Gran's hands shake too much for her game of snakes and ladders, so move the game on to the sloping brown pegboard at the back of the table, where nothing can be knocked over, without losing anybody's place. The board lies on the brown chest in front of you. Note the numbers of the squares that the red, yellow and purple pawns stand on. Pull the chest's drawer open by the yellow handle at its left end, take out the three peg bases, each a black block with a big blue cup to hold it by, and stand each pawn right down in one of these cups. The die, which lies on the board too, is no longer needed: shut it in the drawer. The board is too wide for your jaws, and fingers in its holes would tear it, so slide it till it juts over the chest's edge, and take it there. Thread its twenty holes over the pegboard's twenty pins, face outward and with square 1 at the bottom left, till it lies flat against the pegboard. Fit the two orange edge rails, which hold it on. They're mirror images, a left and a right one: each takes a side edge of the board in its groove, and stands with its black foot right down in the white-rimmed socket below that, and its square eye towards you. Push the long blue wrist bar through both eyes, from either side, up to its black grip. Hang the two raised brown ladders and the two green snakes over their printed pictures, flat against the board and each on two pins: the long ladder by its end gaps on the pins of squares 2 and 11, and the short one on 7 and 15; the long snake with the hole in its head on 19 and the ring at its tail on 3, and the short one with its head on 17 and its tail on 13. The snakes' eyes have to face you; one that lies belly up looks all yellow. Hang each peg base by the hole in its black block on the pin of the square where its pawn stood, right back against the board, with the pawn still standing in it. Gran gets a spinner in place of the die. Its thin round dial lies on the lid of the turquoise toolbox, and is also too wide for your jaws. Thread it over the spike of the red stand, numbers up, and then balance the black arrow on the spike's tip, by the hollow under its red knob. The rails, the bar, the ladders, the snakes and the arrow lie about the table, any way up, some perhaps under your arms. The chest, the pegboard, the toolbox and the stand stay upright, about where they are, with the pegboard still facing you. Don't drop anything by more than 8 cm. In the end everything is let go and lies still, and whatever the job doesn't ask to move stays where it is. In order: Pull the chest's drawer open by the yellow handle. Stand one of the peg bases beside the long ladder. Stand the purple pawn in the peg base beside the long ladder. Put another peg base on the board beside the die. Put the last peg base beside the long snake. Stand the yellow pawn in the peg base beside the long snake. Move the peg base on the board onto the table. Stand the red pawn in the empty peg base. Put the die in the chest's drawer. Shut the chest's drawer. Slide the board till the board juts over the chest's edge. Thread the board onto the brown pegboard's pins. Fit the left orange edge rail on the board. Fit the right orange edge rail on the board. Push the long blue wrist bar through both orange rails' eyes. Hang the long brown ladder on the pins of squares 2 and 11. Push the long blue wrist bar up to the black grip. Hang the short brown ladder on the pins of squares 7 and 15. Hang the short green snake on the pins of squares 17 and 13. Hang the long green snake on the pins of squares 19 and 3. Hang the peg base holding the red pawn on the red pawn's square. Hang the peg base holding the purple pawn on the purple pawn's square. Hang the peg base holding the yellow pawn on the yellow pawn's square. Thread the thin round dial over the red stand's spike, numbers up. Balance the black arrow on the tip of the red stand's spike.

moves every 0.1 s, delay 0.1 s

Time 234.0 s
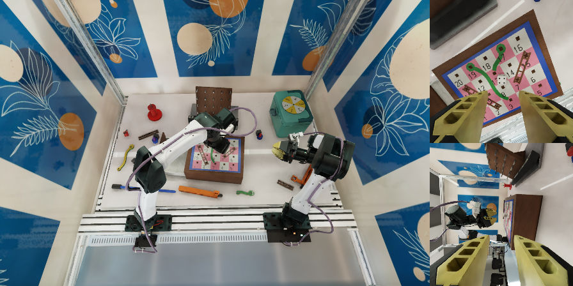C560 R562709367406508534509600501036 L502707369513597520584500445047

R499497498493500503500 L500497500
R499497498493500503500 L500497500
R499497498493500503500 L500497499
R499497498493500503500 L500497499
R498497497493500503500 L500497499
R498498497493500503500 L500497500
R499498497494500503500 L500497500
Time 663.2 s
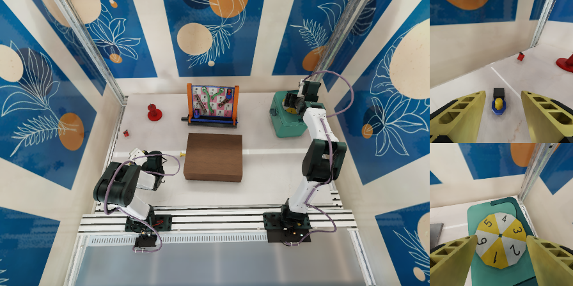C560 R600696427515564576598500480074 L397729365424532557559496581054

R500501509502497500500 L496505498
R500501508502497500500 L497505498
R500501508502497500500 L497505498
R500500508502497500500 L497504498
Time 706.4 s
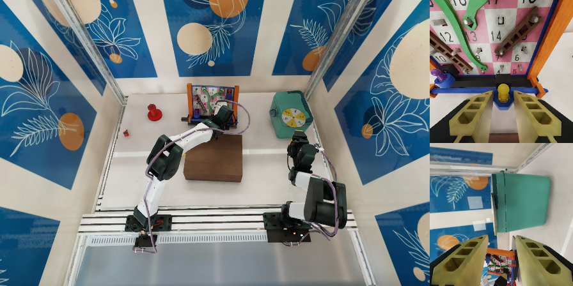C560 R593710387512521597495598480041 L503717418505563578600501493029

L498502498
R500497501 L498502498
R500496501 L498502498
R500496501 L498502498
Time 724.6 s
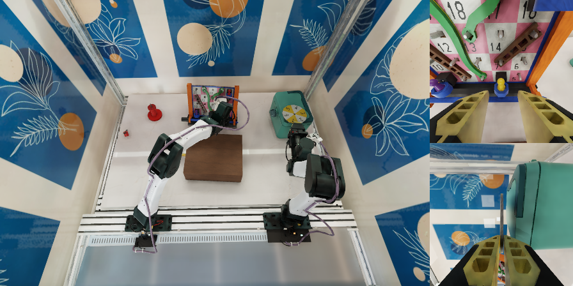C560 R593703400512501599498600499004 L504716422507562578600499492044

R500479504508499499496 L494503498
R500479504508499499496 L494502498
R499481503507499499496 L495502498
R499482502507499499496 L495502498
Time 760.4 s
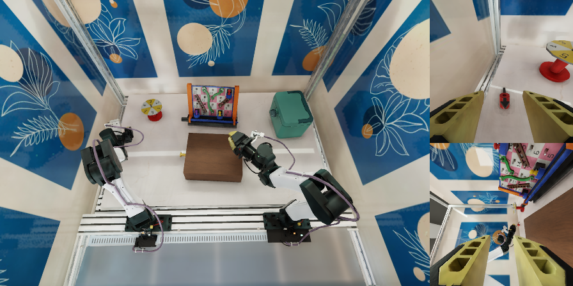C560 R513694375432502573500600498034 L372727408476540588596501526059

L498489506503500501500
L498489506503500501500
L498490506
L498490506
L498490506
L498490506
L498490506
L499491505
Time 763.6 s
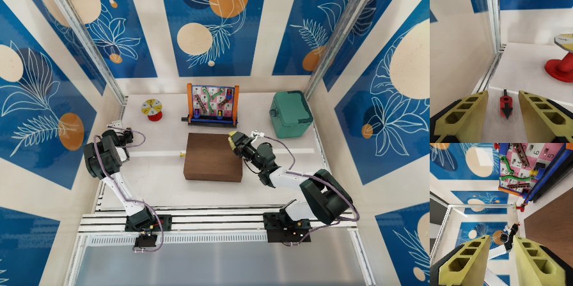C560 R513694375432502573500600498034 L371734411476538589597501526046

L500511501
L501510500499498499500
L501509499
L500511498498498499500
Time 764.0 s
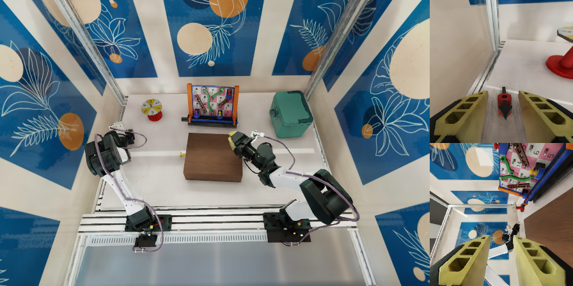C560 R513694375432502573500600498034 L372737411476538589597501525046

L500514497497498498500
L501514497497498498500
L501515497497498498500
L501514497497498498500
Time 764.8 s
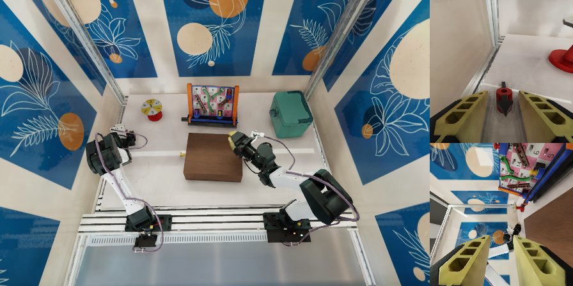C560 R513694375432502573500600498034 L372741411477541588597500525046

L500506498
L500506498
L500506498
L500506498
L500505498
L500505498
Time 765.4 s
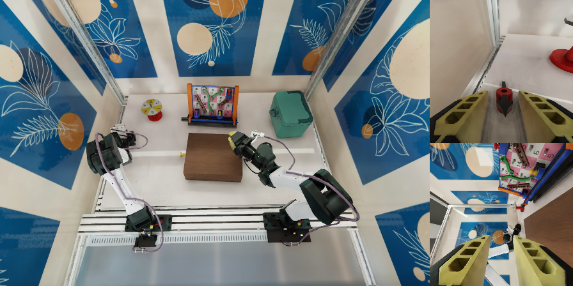C560 R513694375432502573500600498034 L372741411476541588597501526046

L501503498
L501503499
L501503499
L501503499
L501503499
L501503499
L501503498
L501502499
L501502499
L501502499
L501502499
L501502499500500499460
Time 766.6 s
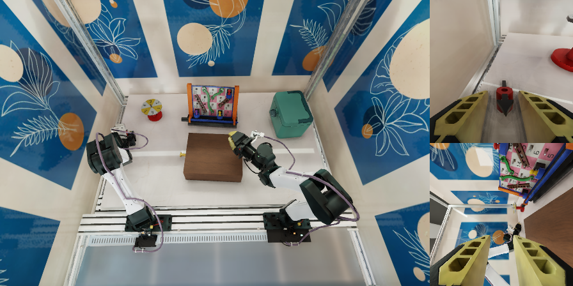C560 R513694375432502573500600498034 L372742411475541588596501527046

L500502498500500499460
L500502499500500499476
L500501499500500499479
L500501499500500500479
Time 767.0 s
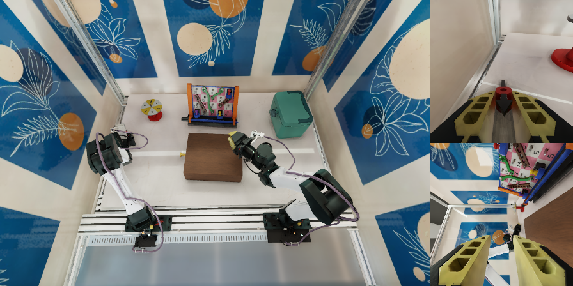C560 R513694375432502573500600498034 L372742411475541588596500527022

L500502499499500500479
L500502499
L500501499
L500501499
L500501499
L500502499
L500501499
L500501499
L500501499
L500502499
L500501499
L500502499
L500501499
hold
L497489504502501501490
L494477510505501503490
L492461517506500503490
L490446521506500503490
L494441518498499500490
L498437514491499497490
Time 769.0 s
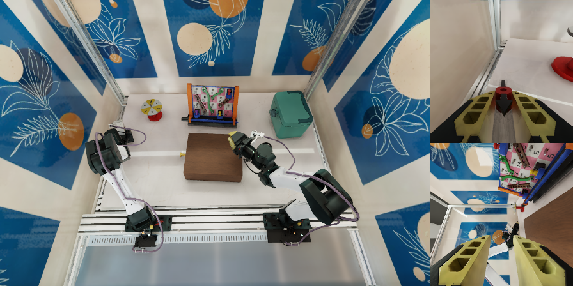C560 R513694375432502573500600498034 L370736415475540588596501527022

L505452503484498494490
L510474491477498491490
L515500477472498489490
L517512469469498488490
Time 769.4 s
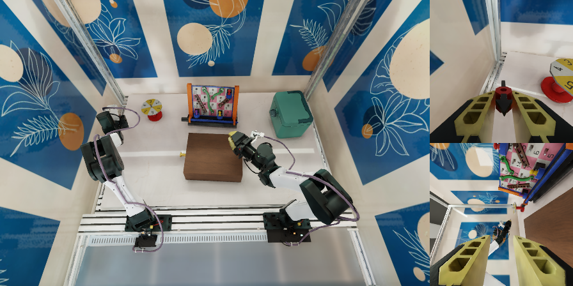C560 R513694375432502573500600498034 L370720420476549584596501528022

L519511463470498488490
L520502462472498490490
L520495460474498491490
L521492459474499492490
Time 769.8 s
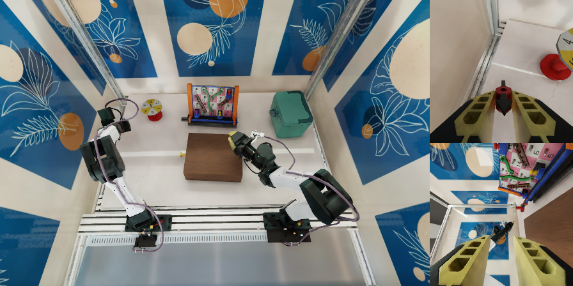C560 R513694375432502573500600498034 L374727414481572566596498529022

L521492456474499492490
L522493453474499492490
L522494449473499492490
L523494447473499492490
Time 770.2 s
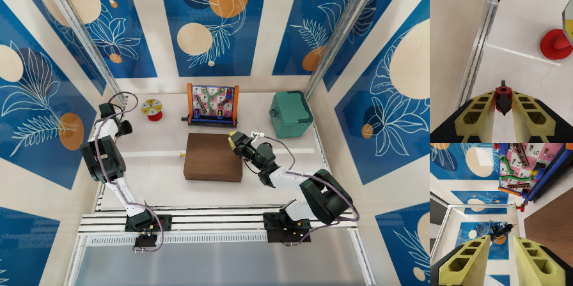C560 R513694375432502573500600498034 L379727405487587547595498530022

L522493446472500492490
L523494445472500492490
L523496444471500491490
L523500443469500491490
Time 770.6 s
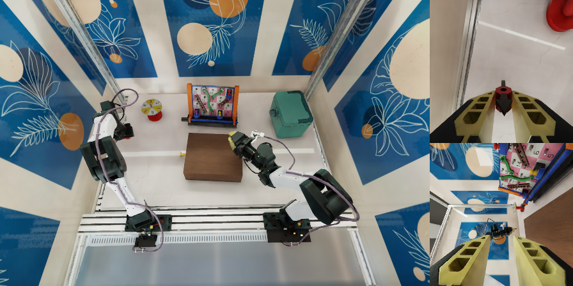C560 R513694375432502573500600498034 L385726393493597523595500530022

L522503445469501491490
L521506446468501491490
L520508447469501491490
L518507450470500491490
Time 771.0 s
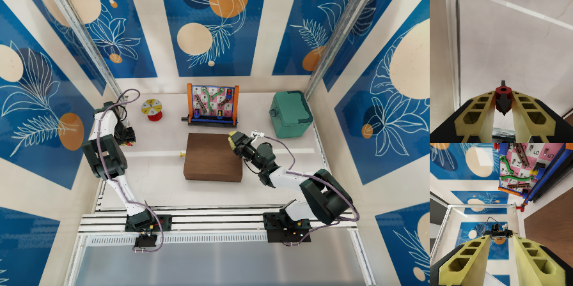C560 R513694375432502573500600498034 L390727382499600500596501529022

L516508455472500491490
L514509460474500492490
L512507466478500493490
L510505470482500494490
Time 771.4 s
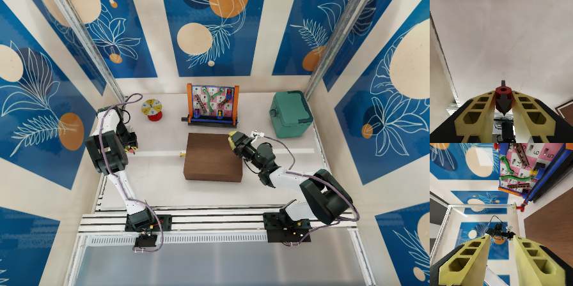C560 R513694375432502573500600498034 L393732375505598480596501529022

L509503474485500495490
L508502476486500496490
L508503477486500496490
L508503478486500495490
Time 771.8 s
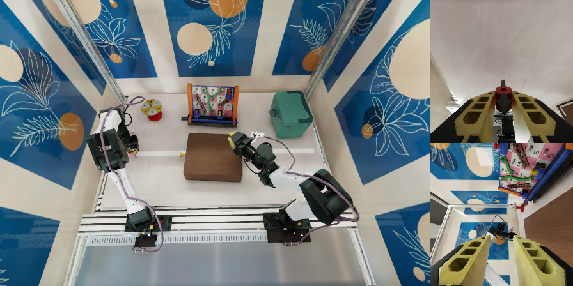C560 R513694375432502573500600498034 L394736372507596473596501528022

L507503478487500495490
L507502479488500496490
L507498479489500496490
L507496479489500496490
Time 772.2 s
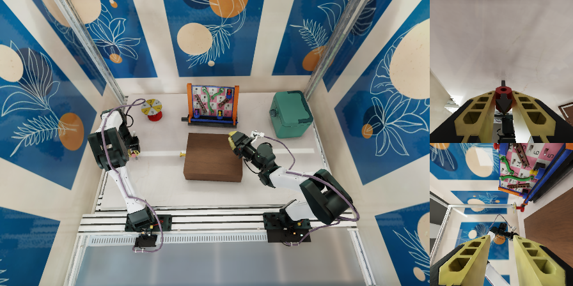C560 R513694375432502573500600498034 L394738372508595470596500528022

L507495480490500496490
L507495480490500496490
L507495480490500496490
L507495480490500496490
L507495480490500496490
L507494480490500496490
L507494480490500496490
L506494481491500497490
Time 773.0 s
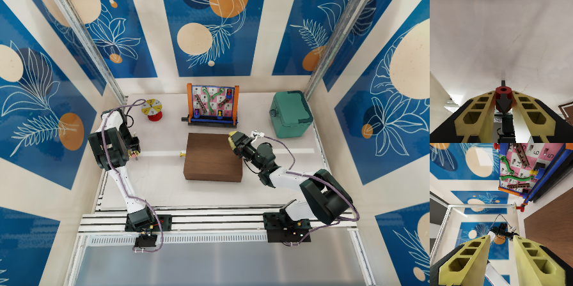C560 R513694375432502573500600498034 L394739371509594468596500528022

L506495483492500497490
L506495484492500497490
L506495483492500497490
L505495483492500497490
L506495483492500497490
L506495483492500497490
L506495483492500497490
L506495483492500497490
L506495483492500497490
L505495485493500497490
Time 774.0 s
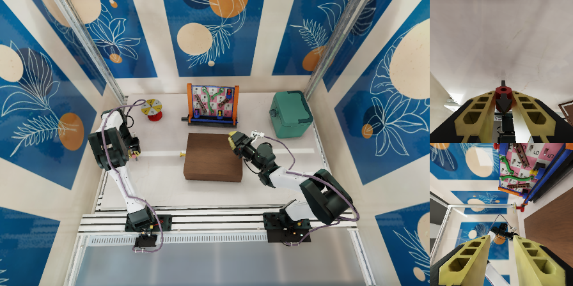C560 R513694375432502573500600498034 L395738370510594466596500528022

L504496488494500498490
L503498491496500499490
L502499494497500499490
L501499495
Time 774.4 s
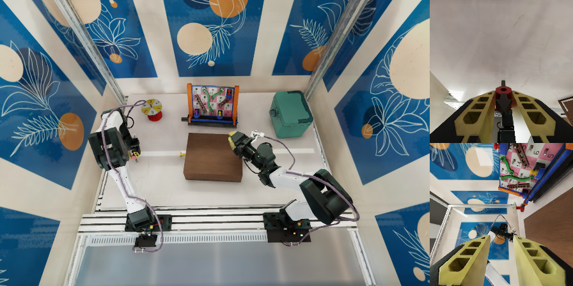C560 R513694375432502573500600498034 L395738368511592463596500528022

L501499495
L501499495
L501500495
L501500496
L501500495
L501500495
L501500495
L501500496
L501500496
L501500496
L501500496
L501500496
L501500496
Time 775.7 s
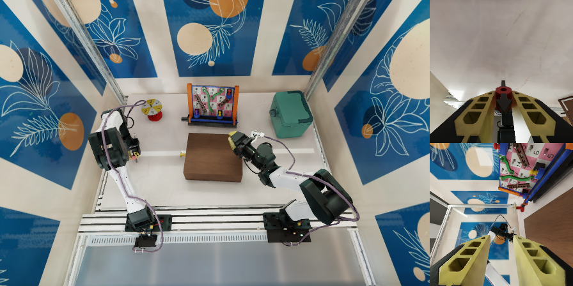C560 R513694375432502573500600498034 L396737367511592462596500528022

L501500497
L500500497
L500500498
L500503499499500500509
L499506501
L498507504
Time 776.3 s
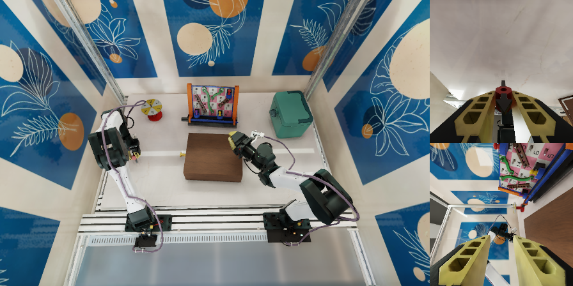C560 R513694375432502573500600498034 L396737367511592462596500528022

L498507507
L497505511
L496502514
L496502514
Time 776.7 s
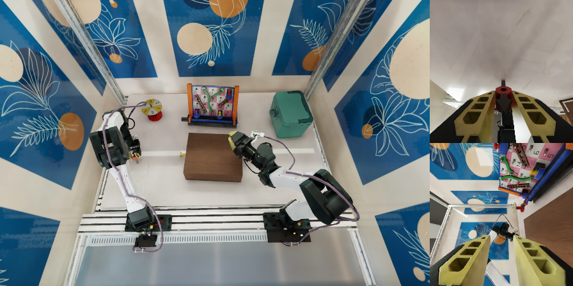C560 R513694375432502573500600498034 L395740367512591459596500528022

L496503514
L496505513
L496507515
L496509516503500501500
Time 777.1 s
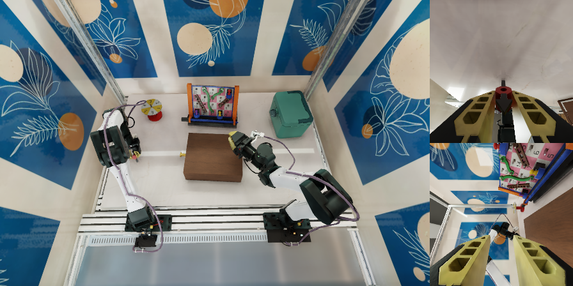C560 R513694375432502573500600498034 L395740369512590458596500528022

L495511517504500501500
L495511517505500502500
L495513519506500502500
L494516520507500502500
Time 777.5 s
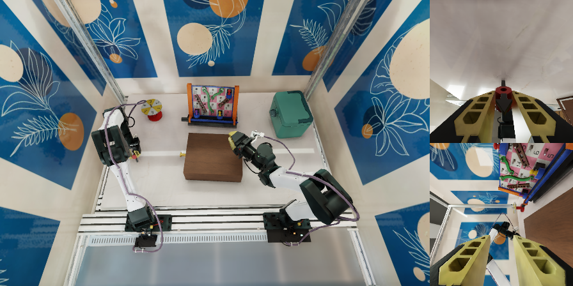C560 R513694375432502573500600498034 L395740369514588455596500528022

L494516521507500503500
L494516520508500503500
L494516520508500503500
L494516520509500503500
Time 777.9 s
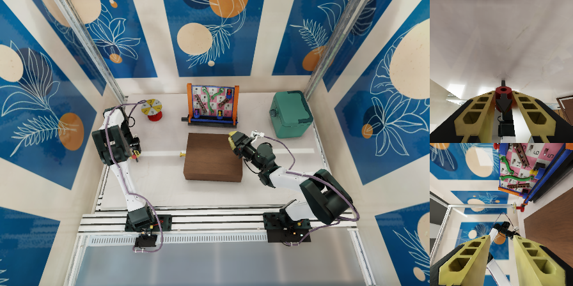C560 R513694375432502573500600498034 L395740369514588454596500528022

L494516520509500503500
L494516520509500503500
L494516520509500503500
L495516520509500503500
L494516520509500503500
L495515519508500503500
L495515519508500503500
L495515519508500503500
L495514518508499502500
L495514518508499502500
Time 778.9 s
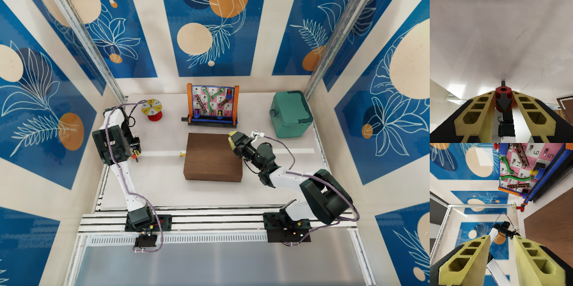C560 R513694375432502573500600498034 L395740370513588454596500528022

L495514518508499502500
L495514518508499502500
L495514517508499502500
L495514517508499502500
L495514517508499502500
L495513516508499502500
L496513516508499502500
L496513516507499502500
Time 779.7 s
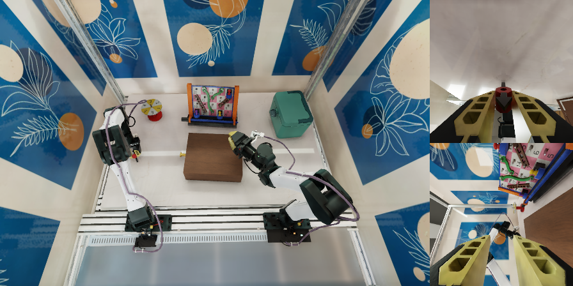C560 R513694375432502573500600498034 L395741370513588454596500528022

L496513515507499502500
L496512515507499502500
L496512515507499502500
L496512515507499502500
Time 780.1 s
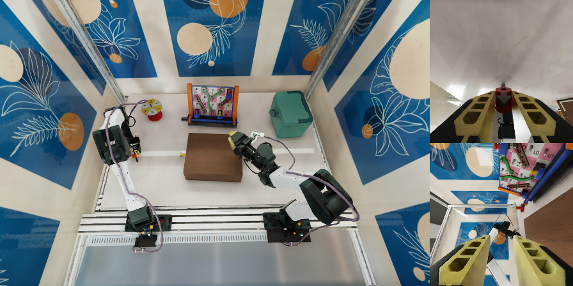C560 R513694375432502573500600498034 L394741371513588455596500528022

L496512515507499502500
L496511514507499502500
L496511514507499502500
L496511514507499502500
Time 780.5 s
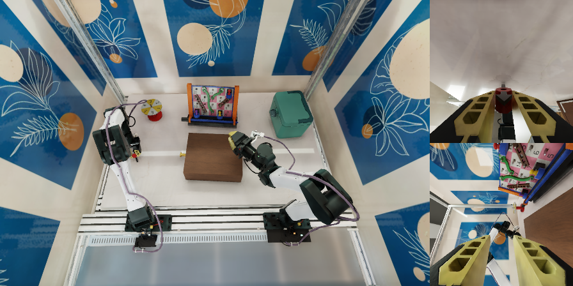C560 R513694375432502573500600498034 L394742371513589455596500528022

L496510513506499502500
L496510513506499501500
L497509512506499501500
L497509512506499501500
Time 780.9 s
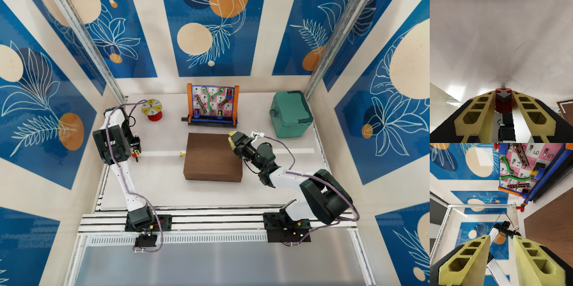C560 R513694375432502573500600498034 L394742371512589456596500528022

L497509512506499501500
L497508511506499501500
L497508511505499501500
L497507510505499501500
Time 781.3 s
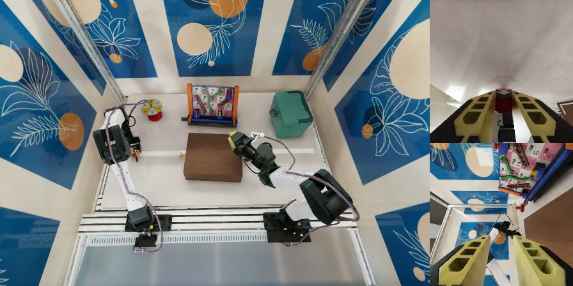C560 R513694375432502573500600498034 L394742372512589457596500528022

L497507510505499501500
L497507510505499501500
L497506510505499501500
L497506509505499501500
L497506509505499501500
L498506509505499501500
L498506509505499501500
L498507509505499501500
L497508509504499501500
L497510510504499501500
L497511510504499501500
L497512510504499501500
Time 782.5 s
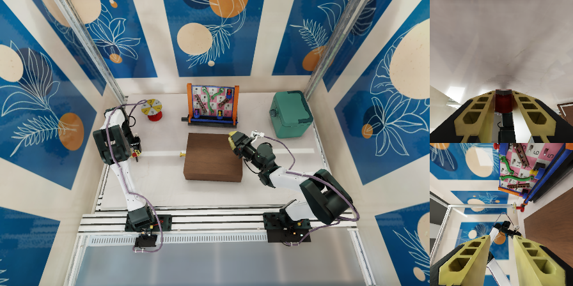C560 R513694375432502573500600498034 L394743373512590457596500528022

L497513510504499501500
L498512510504499501500
L498511509504499501500
L498507507503499500500
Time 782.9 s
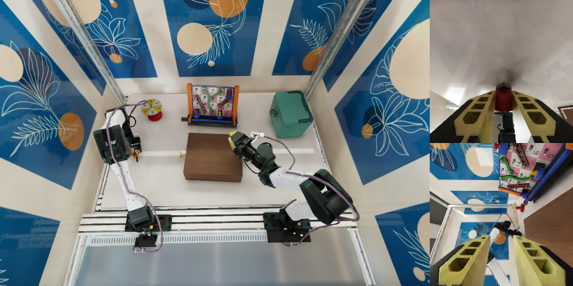C560 R513694375432502573500600498034 L393745374512590458596501528022

L499505506503499500500
L499505506503499500500
L499505506503499500500
L499504506503499500500
L499504506503499500500
L499504506503500500500
L499503506503500500500
L499503506503500500500
L499503505503500500500
